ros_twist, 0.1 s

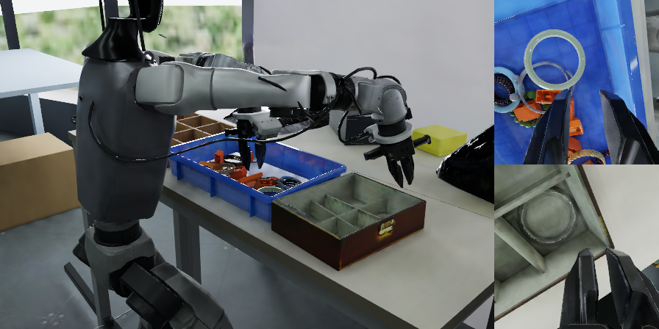R 359 -366 96, 30 -17 -94, 83 -44 34, 10. L 203 -117 92, -4 -16 -99, -97 23 0, 21. Camera -386 -800 454, 59 71 -37, 77 -64 0

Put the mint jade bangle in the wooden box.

right_twist: {linear: {x: 0.000, y: 0.000, z: 0.000}, angular: {x: 0.00, y: 0.00, z: 0.00}}
right_gripper: {position: 0.009}
left_twist: {linear: {x: -0.007, y: -0.015, z: -0.115}, angular: {x: 0.02, y: 0.08, z: -0.31}}
left_gripper: {position: 0.022}
